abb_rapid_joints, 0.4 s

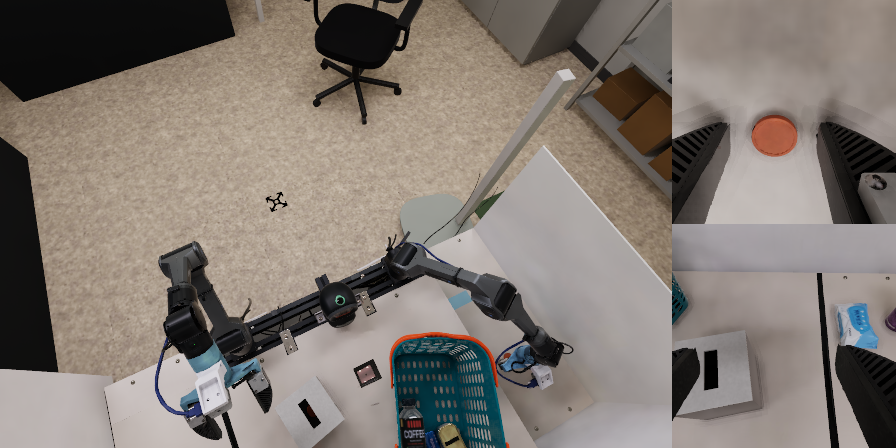R joints 1 41 -68 1 70 0, 210 -274 491, 78 4 -62, 4 -100 -1, 93. L joints 29 148 -108 -1 55 30, 411 518 18, -2 -1 -100, 0 -100 1, 59. Camera 247 -72 1352, -38 18 -91, 43 90 0
T_ROB_R: MoveAbsJ [1.4,40.8,-68.4,0.7,70.1,0.2], vmax, fine, tool0;
T_ROB_R: g_MoveTo 93.4;
T_ROB_L: MoveAbsJ [29.3,148.4,-108.2,-1.2,55.1,29.8], vmax, fine, tool0;
T_ROB_L: g_MoveTo 58.6;

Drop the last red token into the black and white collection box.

T_ROB_L: MoveAbsJ [29.3,149.1,-107.6,-1.4,54.5,29.9], vmax, fine, tool0;
T_ROB_L: g_MoveTo 59.5;
